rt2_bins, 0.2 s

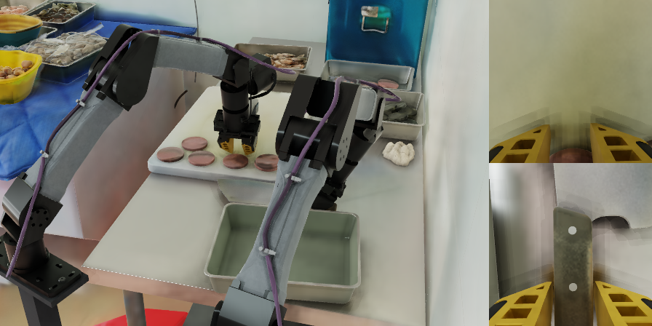R 424 -94 28, -19 42 -89, 93 37 -3, 28. L 515 141 35, 26 11 -96, 38 -92 -1, 27. Camera -421 -526 687, 70 49 -52, 57 -82 0

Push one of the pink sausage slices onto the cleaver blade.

0 128 128 128 128 128 128 255 120 125 128 127 128 130 188
